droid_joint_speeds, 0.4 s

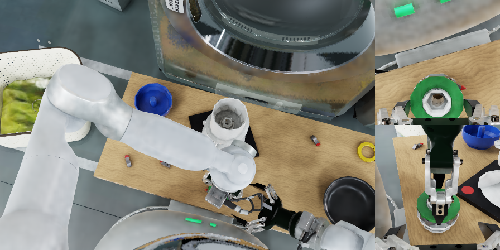R joints -3 30 -94 99 39 18 -2, 284 -83 189, 23 79 -56, 97 -25 4, 96. L joints -6 -74 82 -95 35 -13 66, 297 -26 171, -1 0 -100, 28 96 -1, 70. Camera 105 22 1264, 31 8 -95, 26 -97 0

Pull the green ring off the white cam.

[-0.02, 0.01, 0.01, 0.00, 0.07, -0.04, 0.00, 0.00, 0.00, 0.00, 0.00, 0.00, 0.00, 0.00, 0.00, 0.39]
